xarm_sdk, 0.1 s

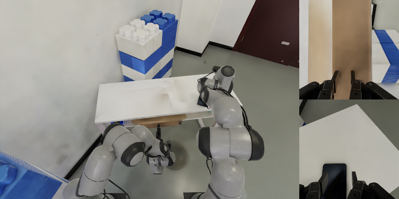R 727 -476 897, 49 -20 -85, -39 -92 0, 49. L 523 -55 643, 100 -7 0, 0 1 -100, 26. Camera -54 8 1706, 63 1 -78, -1 -100 -1
right.set_servo_cartesian([726.8, -476.5, 896.5, -179.9, -32.1, -22.8])
right.set_gripper_position(468)
left.set_servo_cartesian([522.8, -54.9, 643.3, -90.1, 0.4, -93.8])
left.set_gripper_position(251)

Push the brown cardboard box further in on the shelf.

right.set_servo_cartesian([726.8, -476.5, 896.6, -179.9, -32.1, -22.7])
right.set_gripper_position(472)
left.set_servo_cartesian([532.3, -67.0, 637.6, -90.4, 0.5, -93.9])
left.set_gripper_position(258)
